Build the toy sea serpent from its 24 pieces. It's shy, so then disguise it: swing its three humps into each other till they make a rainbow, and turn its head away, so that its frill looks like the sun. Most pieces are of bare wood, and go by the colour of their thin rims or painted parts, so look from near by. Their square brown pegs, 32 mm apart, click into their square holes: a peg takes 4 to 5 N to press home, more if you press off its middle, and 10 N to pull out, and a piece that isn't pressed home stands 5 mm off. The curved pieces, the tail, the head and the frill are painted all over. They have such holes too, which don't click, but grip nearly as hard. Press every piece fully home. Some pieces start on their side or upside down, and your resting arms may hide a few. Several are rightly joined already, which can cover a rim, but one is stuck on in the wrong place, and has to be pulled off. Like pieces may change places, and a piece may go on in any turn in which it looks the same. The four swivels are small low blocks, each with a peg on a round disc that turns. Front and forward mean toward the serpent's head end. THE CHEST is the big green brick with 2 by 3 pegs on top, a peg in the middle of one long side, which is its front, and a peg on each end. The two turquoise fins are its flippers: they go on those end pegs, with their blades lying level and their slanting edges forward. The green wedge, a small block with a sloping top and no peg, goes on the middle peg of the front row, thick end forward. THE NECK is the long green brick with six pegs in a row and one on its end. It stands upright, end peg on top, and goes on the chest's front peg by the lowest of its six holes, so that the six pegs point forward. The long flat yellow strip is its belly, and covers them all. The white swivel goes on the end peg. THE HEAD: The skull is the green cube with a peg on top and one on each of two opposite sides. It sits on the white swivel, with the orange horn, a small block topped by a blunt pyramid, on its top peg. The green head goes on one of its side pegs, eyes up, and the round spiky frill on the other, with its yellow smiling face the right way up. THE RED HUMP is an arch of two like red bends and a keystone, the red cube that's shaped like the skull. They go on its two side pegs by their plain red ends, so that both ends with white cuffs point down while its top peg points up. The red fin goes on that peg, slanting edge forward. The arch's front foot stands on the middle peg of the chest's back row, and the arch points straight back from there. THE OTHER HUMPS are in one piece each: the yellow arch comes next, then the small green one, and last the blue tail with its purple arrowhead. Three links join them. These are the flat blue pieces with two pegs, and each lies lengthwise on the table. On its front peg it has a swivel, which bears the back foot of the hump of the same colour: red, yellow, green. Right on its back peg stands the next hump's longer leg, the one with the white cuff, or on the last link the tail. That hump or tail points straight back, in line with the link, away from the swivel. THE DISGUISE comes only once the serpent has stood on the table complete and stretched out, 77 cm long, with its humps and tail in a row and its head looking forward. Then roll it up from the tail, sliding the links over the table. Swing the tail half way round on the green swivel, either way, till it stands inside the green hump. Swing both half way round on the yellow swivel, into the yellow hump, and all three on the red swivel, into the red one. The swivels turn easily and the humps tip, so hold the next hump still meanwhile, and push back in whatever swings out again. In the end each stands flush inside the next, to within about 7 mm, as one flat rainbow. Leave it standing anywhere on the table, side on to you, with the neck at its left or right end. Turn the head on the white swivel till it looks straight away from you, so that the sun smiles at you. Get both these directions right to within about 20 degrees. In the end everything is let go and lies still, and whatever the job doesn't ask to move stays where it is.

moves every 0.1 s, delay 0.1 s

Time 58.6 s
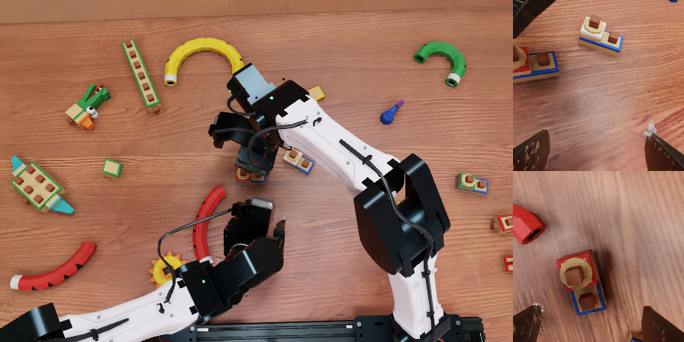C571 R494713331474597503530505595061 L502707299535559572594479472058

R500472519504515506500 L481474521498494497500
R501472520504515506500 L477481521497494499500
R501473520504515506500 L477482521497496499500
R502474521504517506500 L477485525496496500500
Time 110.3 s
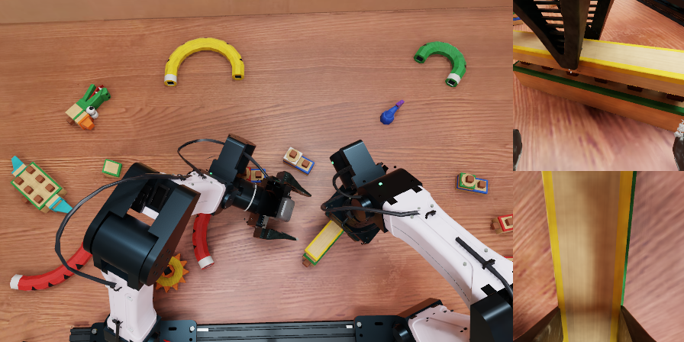C571 R539720298488599507573514433032 L521721301589536474468512406091

R497501495 L501495500
R498500496498499501490 L500495500
R498501495 L500495501
R498501495 L500495500
R498502495497499500490 L501495500
R499504493496499500490 L501495500
R498505494496499500490 L500495500
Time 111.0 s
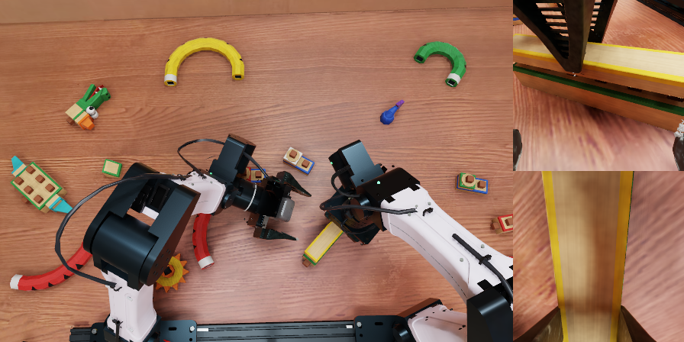C571 R539720298488599506573513433032 L521721301589536474468512406091

R499505493496500500490 L500495500
R498504493496500500490 L500495500
R498504493496500500490 L500495500
R498504494496500500490 L500495500
R498504494496500500490 L501495500
R498504494497500500490 L501495500
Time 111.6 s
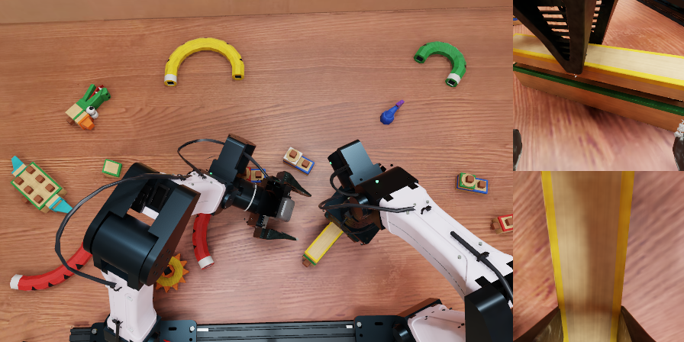C571 R539721298489599505573512433032 L521721301589536474468512406091

R498504494497500500490 L500496500
R499504493496500500490 L500496500
R499504493496500500490 L500496500
R498504493497500500490 L500496500
R498504494497500500490 L500497500
R499504493497500500490 L500497500
R499504493496500500490 L500497500
R499504493496500500490 L501497500
R499504493497500500490 L501497500
R498504494497500500490 L500497500
R499504493497500500490 L500497500
R499495498501501502490 L500497500
R499486503505501504490 L500497500
R499487503504501504490 L500497500
R499488502504500504490 L500497500
R499491501503500503490 L500497500
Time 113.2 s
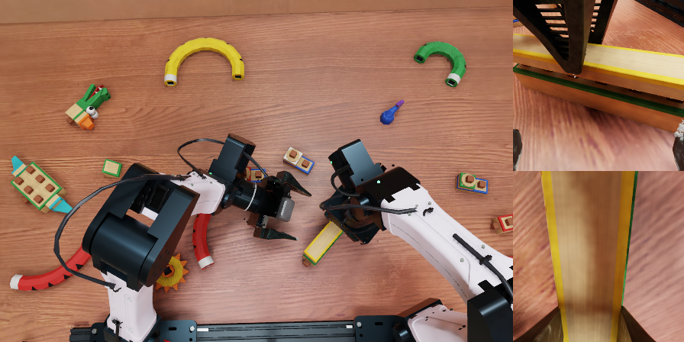C571 R538720298487599506573513433032 L521721301590536474467512406091

R499491500502500503490 L500497500
R500495498500500502490
R500498497499500501490
R501501497498501501490
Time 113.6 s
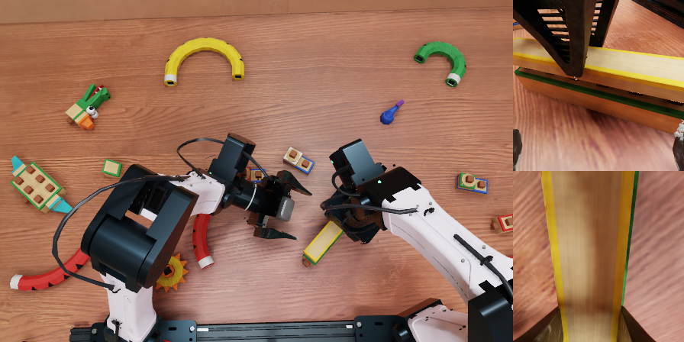C571 R538720298487599506573514433032 L521720301590536474467513406091

R501501497
R501501497
R501500497
R501501497498501500490
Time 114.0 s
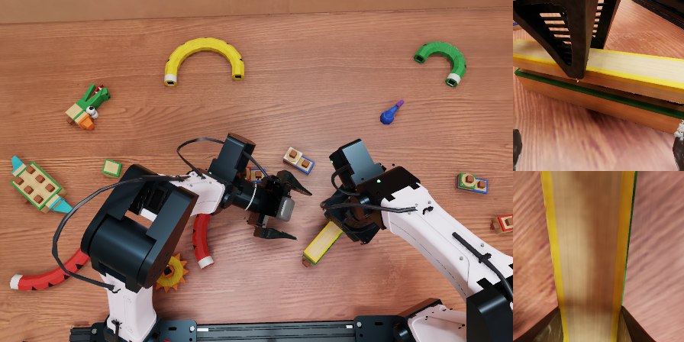C571 R538720298487599505573513433032 L521720301590536474467513406091

R502502496
R502503496497501500490
R502503496497501500490
R502504495496501500490
R502505495495501500490
R502505495496501500490
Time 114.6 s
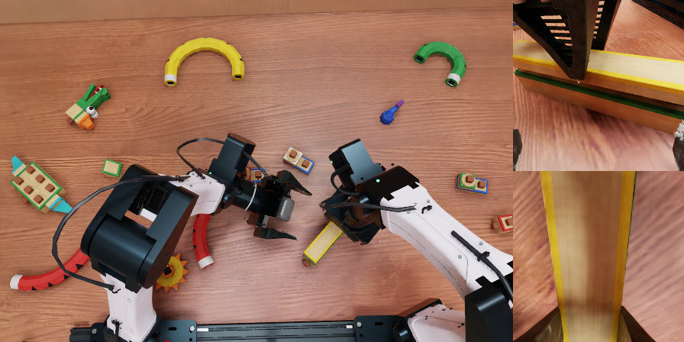C571 R538721298487599504574512433032 L521720301590536474467513406091

R502504495496501500490
R502504495496501500490
R502504496497501500490
R502504496497501500490
R502504495497501500490
R503504495496501500490
R503505495496501500490
R502504496497501500490
R502504495497501500490
R503504495497501500490
R503504495497501500490
R503504495497501500490
R503505494496501499490
R504504494496502499490
R504504495496502499490
R504504494496502499490
R504504494496502499490
R505505494496502499490
R505505493496502499490
R505505493495502499490
R505505492495502499490
R505506492495502499490
